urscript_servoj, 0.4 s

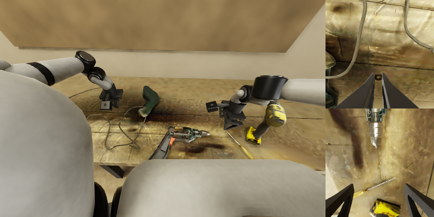R joints -63 81 -72 -137 4 51 -61, 365 -236 132, -1 1 -100, 99 -13 -2, 71. L joints -61 56 -54 -77 -53 -72 -48, 484 313 118, 2 1 -100, -8 100 1, 10. Torso joints 702. Base. Camera 62 61 535, 69 -1 -72, 0 -100 1
servoj([-1.1053, 1.4174, -1.2591, -2.3829, 0.0768, 0.8876, -1.0590]) # right
rq_move(53) # right
servoj([-1.0587, 0.9775, -0.9394, -1.3429, -0.9163, -1.2623, -0.8334]) # left
rq_move(226) # left
set_torso([0.702])
set_base([0.000, 0.000, 0.0000])

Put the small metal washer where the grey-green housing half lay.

rq_move(50) # right
servoj([-0.9028, 0.9551, -0.8545, -1.3390, -1.1184, -1.2604, -0.7253]) # left
rq_move(243) # left
set_base([0.000, 0.000, 0.0002])
